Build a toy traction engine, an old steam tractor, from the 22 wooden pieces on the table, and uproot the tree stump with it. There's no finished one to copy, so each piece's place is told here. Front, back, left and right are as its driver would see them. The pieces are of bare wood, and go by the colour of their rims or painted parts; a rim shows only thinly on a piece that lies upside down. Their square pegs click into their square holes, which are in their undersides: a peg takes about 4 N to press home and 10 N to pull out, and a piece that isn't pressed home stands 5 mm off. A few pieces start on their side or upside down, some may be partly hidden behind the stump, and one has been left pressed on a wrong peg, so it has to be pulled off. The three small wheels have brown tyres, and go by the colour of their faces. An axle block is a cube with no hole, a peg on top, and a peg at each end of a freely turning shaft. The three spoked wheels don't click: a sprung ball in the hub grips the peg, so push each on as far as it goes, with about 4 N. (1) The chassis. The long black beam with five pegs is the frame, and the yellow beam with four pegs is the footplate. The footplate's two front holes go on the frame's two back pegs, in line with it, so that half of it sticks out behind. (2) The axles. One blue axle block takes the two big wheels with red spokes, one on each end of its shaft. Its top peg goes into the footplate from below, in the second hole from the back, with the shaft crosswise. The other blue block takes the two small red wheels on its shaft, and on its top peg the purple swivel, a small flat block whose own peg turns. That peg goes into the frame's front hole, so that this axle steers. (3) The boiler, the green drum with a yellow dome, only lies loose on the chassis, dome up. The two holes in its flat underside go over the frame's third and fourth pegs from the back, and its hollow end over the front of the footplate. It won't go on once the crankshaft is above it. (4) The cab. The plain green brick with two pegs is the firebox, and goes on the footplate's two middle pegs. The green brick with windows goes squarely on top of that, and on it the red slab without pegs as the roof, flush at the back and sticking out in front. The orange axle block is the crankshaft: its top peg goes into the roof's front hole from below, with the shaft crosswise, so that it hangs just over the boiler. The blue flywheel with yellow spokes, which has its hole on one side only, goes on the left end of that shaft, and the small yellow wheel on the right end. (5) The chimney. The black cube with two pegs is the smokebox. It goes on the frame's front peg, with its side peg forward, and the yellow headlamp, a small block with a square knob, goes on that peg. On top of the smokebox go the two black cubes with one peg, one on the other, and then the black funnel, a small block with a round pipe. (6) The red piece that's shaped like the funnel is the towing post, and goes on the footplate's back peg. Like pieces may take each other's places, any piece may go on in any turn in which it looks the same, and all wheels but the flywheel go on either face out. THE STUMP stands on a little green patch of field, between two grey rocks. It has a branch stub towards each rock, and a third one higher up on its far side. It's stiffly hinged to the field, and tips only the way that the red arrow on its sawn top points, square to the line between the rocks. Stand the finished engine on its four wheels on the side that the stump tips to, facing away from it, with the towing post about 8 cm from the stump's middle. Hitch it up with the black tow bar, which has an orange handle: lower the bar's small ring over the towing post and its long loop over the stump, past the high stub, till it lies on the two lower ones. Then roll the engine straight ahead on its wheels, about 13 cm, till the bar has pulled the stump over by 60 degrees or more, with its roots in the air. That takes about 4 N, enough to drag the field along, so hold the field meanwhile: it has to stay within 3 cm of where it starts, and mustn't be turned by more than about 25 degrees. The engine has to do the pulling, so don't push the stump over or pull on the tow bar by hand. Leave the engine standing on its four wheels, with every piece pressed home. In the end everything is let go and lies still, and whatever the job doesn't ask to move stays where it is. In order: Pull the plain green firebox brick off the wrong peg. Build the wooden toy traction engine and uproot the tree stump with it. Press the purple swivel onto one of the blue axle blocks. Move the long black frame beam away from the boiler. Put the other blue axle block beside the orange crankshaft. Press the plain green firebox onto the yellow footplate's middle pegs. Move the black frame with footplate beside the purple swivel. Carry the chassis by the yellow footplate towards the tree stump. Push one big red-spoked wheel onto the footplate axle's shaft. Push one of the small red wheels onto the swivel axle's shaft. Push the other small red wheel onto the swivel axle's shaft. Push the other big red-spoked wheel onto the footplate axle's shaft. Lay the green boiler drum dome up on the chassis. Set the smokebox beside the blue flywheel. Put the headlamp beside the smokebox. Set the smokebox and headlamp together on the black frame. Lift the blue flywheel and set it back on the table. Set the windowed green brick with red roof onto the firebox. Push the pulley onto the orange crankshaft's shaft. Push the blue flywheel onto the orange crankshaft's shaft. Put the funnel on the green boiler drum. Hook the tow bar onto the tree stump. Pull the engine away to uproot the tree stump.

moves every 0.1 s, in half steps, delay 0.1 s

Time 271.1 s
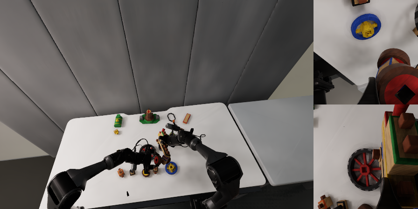C549 R508712359457584533588548493031 L498705328564575516506474596051

L505496504
L503494505
L503494505
L503492505
L502492503
L502494503
